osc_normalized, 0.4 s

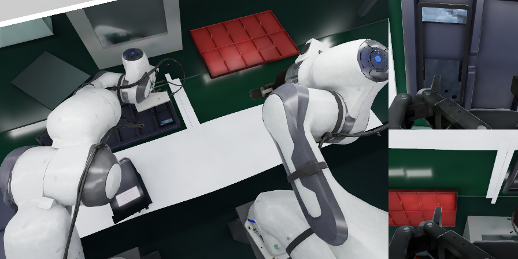R 350 -359 393, 47 0 -88, 0 100 0, 88. L 621 -9 62, 0 0 -100, -7 100 0, 88. Camera 65 -22 957, 38 -14 -91, -34 -94 0

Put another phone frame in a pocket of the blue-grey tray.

[0.000, 0.000, 0.000, 0.000, 0.000, 0.000, -1.00, -0.003, 0.287, -0.003, -0.001, -0.007, 0.071, -1.00]
